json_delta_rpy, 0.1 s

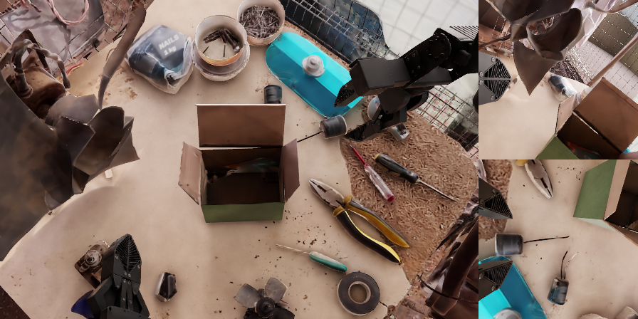R 506 -193 80, 8 40 -91, 99 10 13, 54. L 323 195 161, 94 -4 -35, -30 -60 -74, 0. Camera 168 54 831, 36 -6 -93, -16 -99 0

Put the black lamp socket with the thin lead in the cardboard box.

{"right": {"position": {"x": 0.8, "y": -1.2, "z": -2.4}, "grip": 0.51}, "left": {"position": {"x": -4.1, "y": 5.3, "z": -3.0}, "rotation": {"roll": -0.1, "pitch": 0.5, "yaw": 0.4}}}
